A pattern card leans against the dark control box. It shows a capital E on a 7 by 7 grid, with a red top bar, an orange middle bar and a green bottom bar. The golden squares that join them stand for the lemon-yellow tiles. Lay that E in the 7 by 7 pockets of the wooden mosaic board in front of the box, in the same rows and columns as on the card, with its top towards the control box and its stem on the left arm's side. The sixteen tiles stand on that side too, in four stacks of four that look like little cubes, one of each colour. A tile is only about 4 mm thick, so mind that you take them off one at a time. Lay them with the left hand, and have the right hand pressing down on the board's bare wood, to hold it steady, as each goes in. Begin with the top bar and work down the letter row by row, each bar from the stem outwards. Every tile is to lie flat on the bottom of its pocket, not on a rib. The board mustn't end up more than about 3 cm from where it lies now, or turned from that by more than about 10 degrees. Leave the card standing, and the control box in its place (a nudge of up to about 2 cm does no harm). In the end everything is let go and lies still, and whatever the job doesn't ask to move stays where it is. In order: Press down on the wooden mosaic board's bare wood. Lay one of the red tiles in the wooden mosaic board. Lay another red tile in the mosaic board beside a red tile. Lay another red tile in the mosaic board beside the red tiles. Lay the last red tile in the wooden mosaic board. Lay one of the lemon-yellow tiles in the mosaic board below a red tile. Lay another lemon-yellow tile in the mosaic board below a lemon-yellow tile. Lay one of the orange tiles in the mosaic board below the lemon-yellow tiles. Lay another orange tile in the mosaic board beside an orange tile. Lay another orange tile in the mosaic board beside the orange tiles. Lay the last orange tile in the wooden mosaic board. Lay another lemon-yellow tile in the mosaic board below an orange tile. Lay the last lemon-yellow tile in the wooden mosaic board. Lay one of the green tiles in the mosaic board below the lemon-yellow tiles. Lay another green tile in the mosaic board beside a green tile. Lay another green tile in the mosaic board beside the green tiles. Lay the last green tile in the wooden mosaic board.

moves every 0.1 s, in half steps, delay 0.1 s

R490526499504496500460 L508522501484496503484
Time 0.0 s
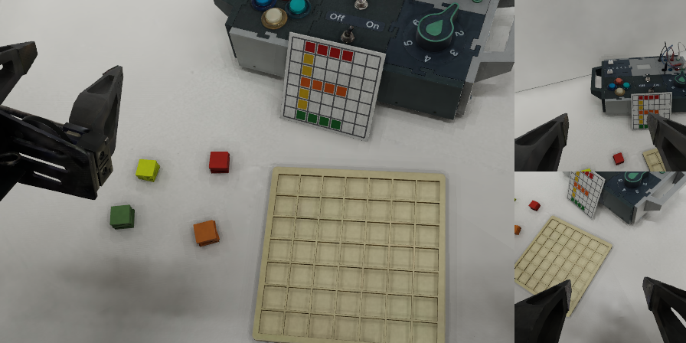C563 R549620300466573559591510541069 L453595324529535589593511465069

R482554495506490500460 L516546503470492504484
R472570494510484501460 L526566506461492509491
R472574494510484501465 L529570510461494515500
R480552495506490502477 L517544511477496514500
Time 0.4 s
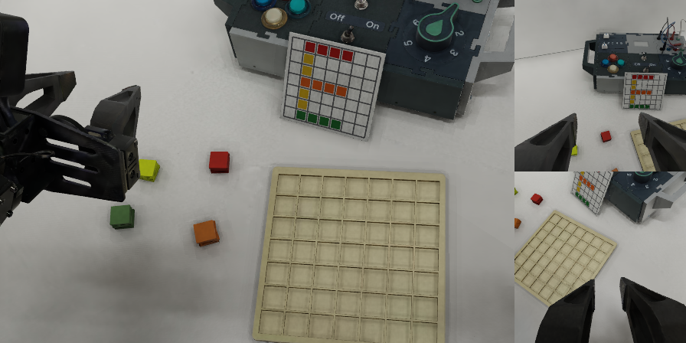C563 R546631299461570560588508547005 L457607323525555579594504467053

R480548495506492502495 L517544511479494509500
R478552496508490501500 L521552513474492506500
R480550495508490499500 L525552510474494506500
R480548495508486501500 L525556510474494506500
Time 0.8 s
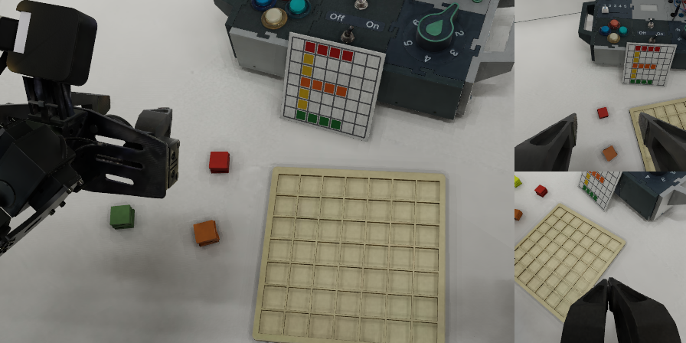C563 R542640298458568560586507551000 L460618324520569570595504470053

R480552495508482501500 L527560510474494504500
R478552494508478501500 L527560512476494504500
R477552492508472499500 L529560512476492502500
R479550491508472501500 L531562512474492502500
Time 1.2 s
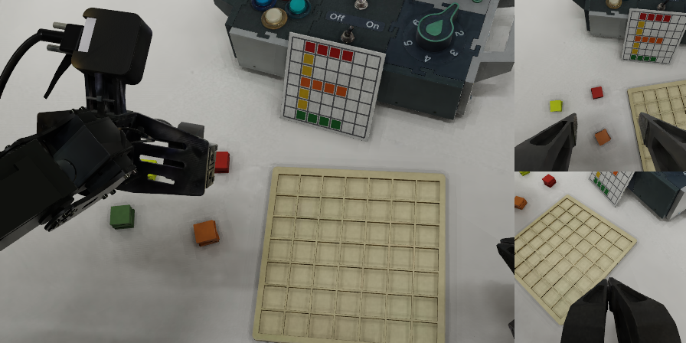C563 R539649298452566558580505560000 L464630324515580558596502473053

R479548493508474503500 L531562512474492502500
R481546493508474503500 L533564512474492502500
R481546493506474506500 L535564514474492502500
R482542495506476506500 L533560512476492502500
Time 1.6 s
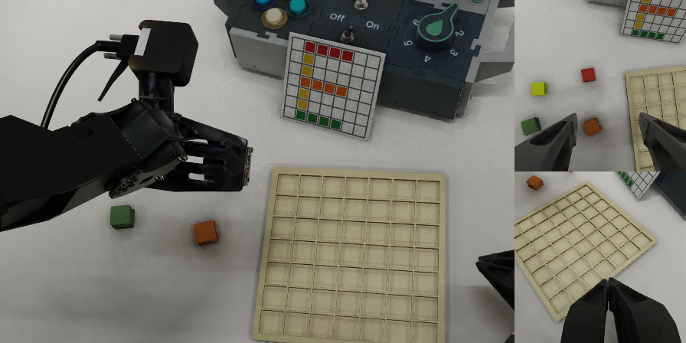C563 R536659296443564551568503573000 L469644325510590543597501477053

R480538499509476507500 L531560514474492502500
R480540495508472505500 L533562514472492502500
R482532497506476506500 L527554512476492502500
R484528497504478506500 L525548512476492502500
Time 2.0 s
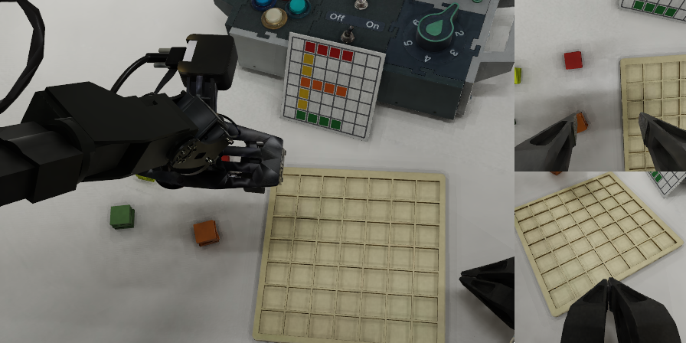C563 R533667296434561544557502582000 L474657325506596526598499481053

R486524497506478506500 L521542513478492502500
R488520497506478504500 L517534515480492501500
R490514499504484504500 L513524515484492501500
R490508497502484504500 L511516513486492501500
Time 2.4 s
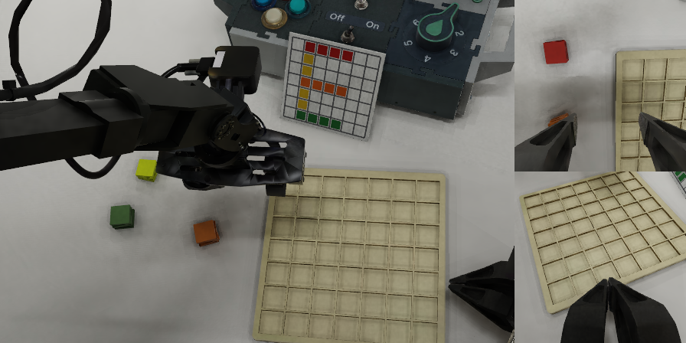C563 R531672296428559537547502588000 L477665326503599513599499484053

R492506497502486504500 L509512513488494501500
R496504498504488502500 L509506513490494501500
R496504496504488502500 L507504512492494501500
R494502496504488502500 L507502514492496499500
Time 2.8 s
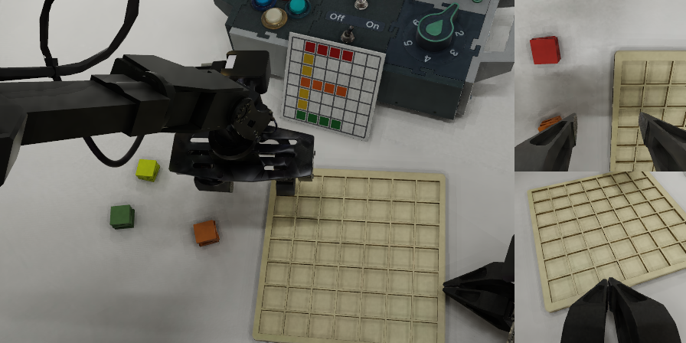C563 R530675296425558532540502591000 L478669326501600504599500487053

R496502498502490502500 L507502514492496499500
R496502496502490502500 L507502514492494501500
R498498498502492502500 L505496512496496500500
R498496498 L503492512
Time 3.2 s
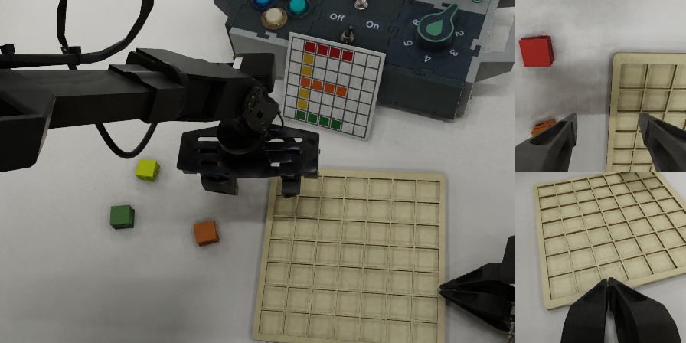C563 R529676296423557529536502593000 L479672326500600498599500488053

R498494498 L503488514
R498492496 L501486514
R498492498 L501486512
R498492498 L501486512
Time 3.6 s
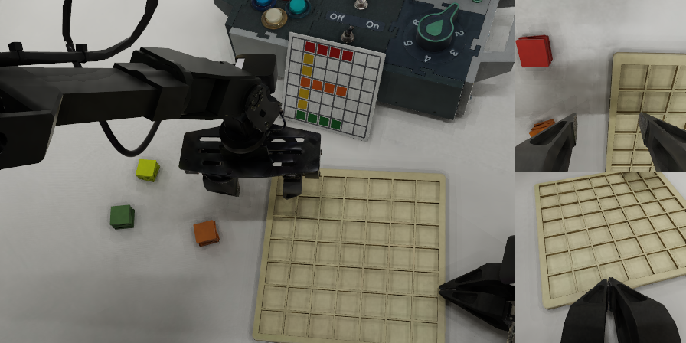C563 R529676296423557528535502593000 L479672326500600498599500488053

R498492498 L501486512
R500492500 L503486510
R500494500 L502492506
L502494504
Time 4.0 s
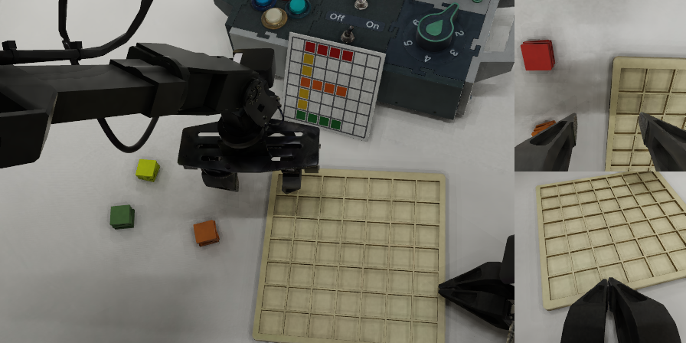C563 R529676296422556528535501594000 L479671328500600499599500489053

hold
hold
hold
hold
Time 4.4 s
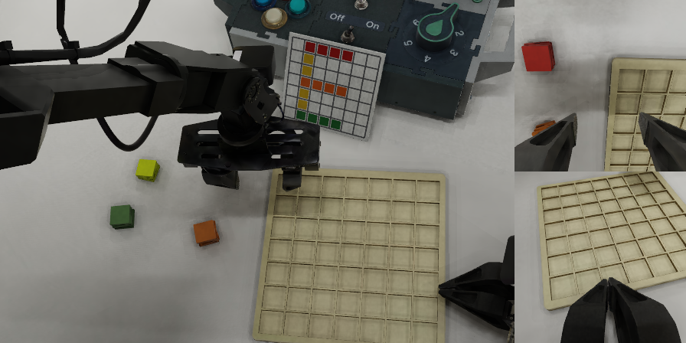C563 R529675295422556528535501594000 L479670328501600499599499489053

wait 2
R500504502 L475506518
R500508504 L452508537500498500500
R500510504 L443510544
R498512504 L447516540498494500500
R498514506 L458520531
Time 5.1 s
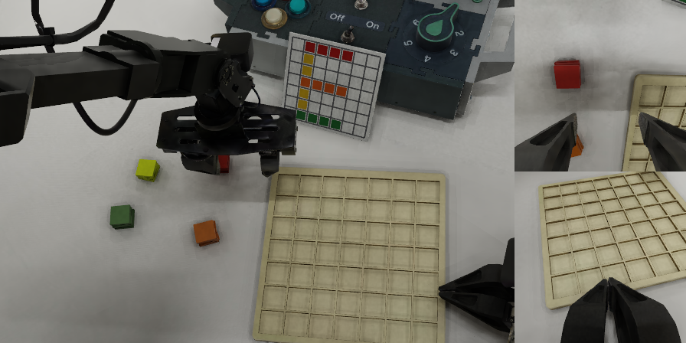C563 R529676295422556528535501594000 L471670335501600500599499490053

R498514506 L464522527
R498512506 L471518522
R498510506 L475518516
R498510506 L481514511
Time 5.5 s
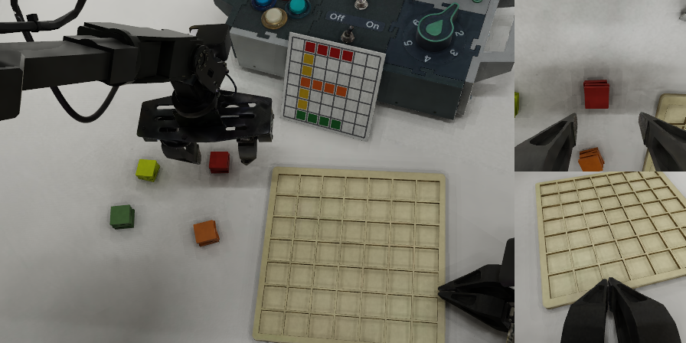C563 R529677296422556528535501594000 L466673339501600499600499490053

R498508504 L487514509500498500500
R498510504 L492516507
R498512504 L496520506
R498514506 L500524504
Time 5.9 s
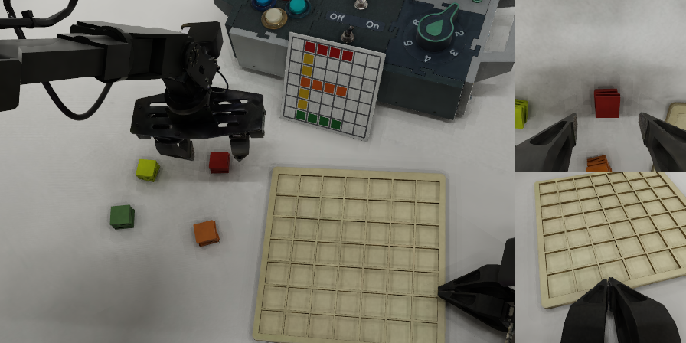C563 R529678296422556528535501594000 L464674341501600500600499491053

R498512506 L500524504
R498510506 L500518500
R498508504 L500512500
R498508502 L500508498
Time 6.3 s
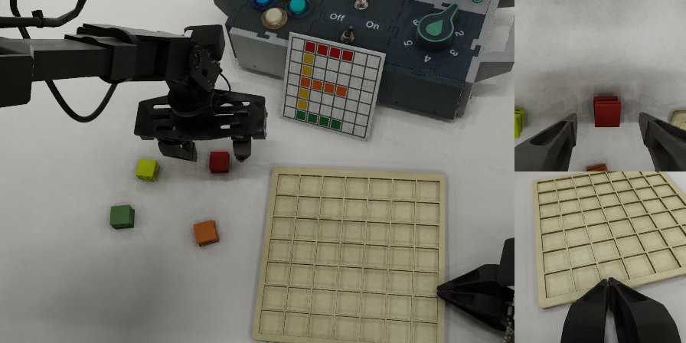C563 R529679296422556528535501594000 L465676341501600500600499491053

R498508504 L500508498
R500508504 L498508498
R500506502 L500508498
R500506500 L498506498
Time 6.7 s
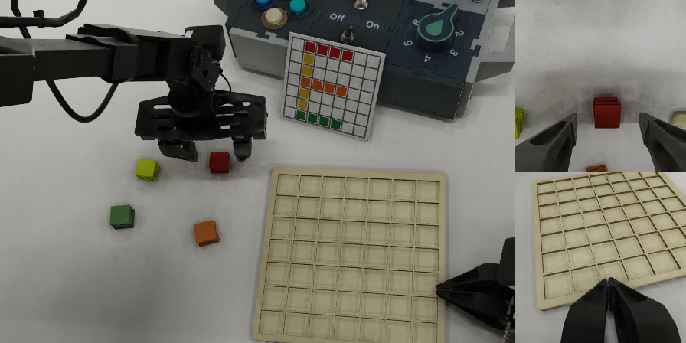C563 R529679296422555528535501594000 L464676341501600500600499491053

R500506502
R500506502
R500506502
R500506502
R500506502 L500500500500500500461
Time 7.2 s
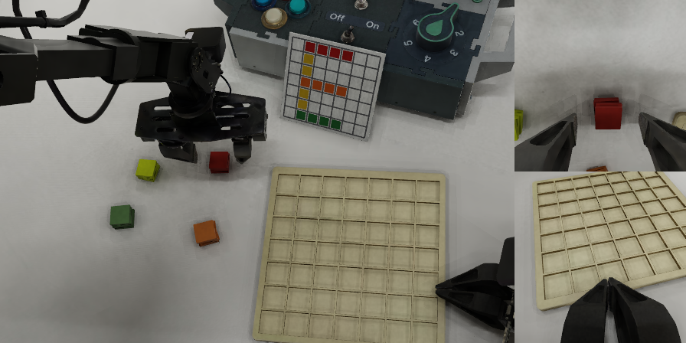C563 R529679296422555528535501594000 L464677341501600500600499491053

R500506500 L500500500498500500461
R500506500 L500500500498500500474
R500506502 L500500498500498500492
R500506500 L500500498500500500493
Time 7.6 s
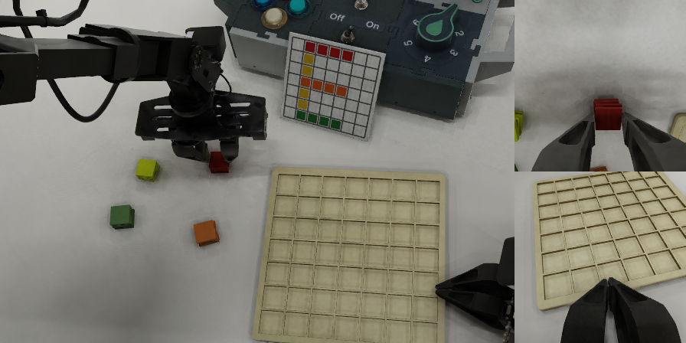C563 R529679296422555528535501594000 L464677341501600499600499491022

R500506500 L500500498500500500493
R502506500 L500492498
R500506502 L500482498
R500506500 L500448498
R500506500 L500416500
R500506500 L502432502
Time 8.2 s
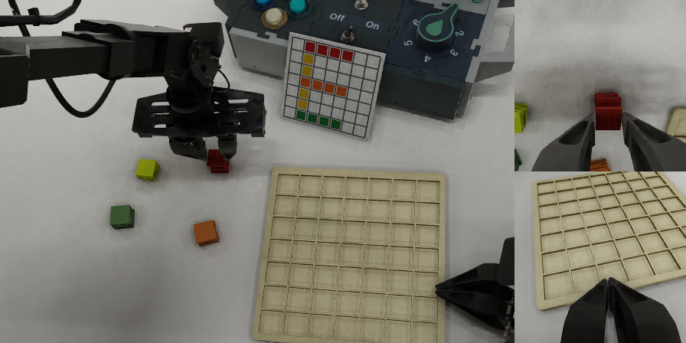C563 R529679296422555528535501594000 L464671341501600498600499491022

R500506500 L502462504
R500506500 L502484506
R500506500 L502490506
R500506500 L504490506
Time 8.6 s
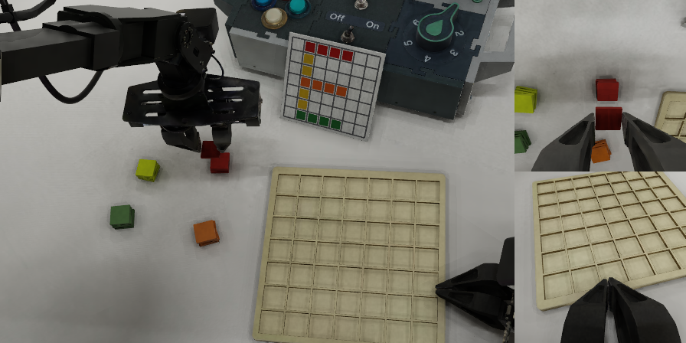C563 R529679296422555528535501594000 L464667340500600498600499491022

R500506502 L505490508
R500506500 L502492504
R500506500 L502496502
R500506500
